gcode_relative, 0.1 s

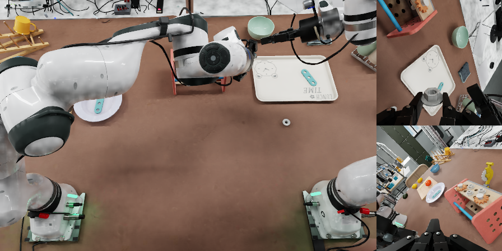R 479 -259 355, 7 92 -39, 72 -32 -61, 0. L 406 -207 335, 56 -44 -70, 61 -36 71, 32. Camera -188 -2 1049, 44 2 -90, -1 -100 -2

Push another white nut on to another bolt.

T1 G91 G1 X5.2 Y5.4 Z-4.9 A-1.0 B-1.9 C1.9 S0.0
T2 G91 G1 X-5.7 Y6.6 Z-4.6 A1.6 B-1.8 C-1.5 S0.0
